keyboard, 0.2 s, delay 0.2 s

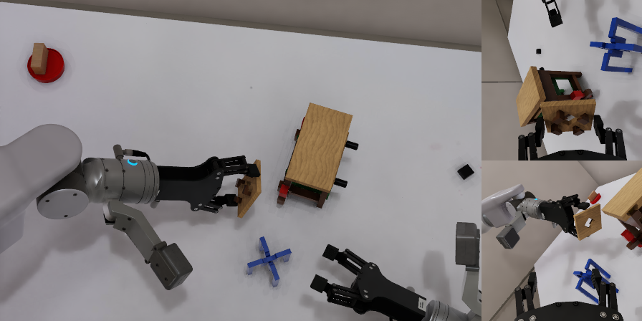R 114 864 157, -90 -2 44, 30 70 65, 71. L 0 881 277, 85 51 13, -43 82 -38, 62. Camera 993, 0 94 34, 100 0 0

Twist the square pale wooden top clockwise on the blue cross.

R> a2 r5 w3 k1 q3 j3 L> d18 r13 s24 k7 q7 l11 x42
